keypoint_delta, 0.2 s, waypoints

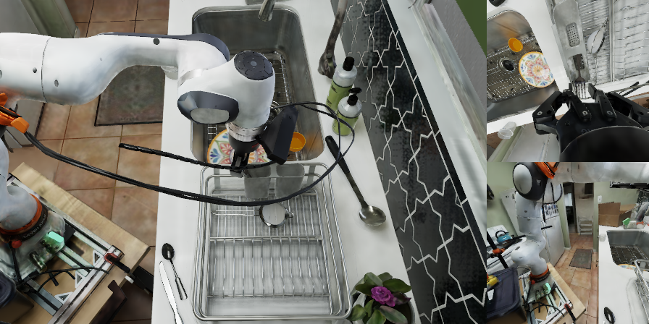R -2 812 469, -7 100 0, -27 -2 -96, 44. Camera 965, 0 86 51, 100 0 0

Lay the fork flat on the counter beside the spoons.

R507505500503501484508500502
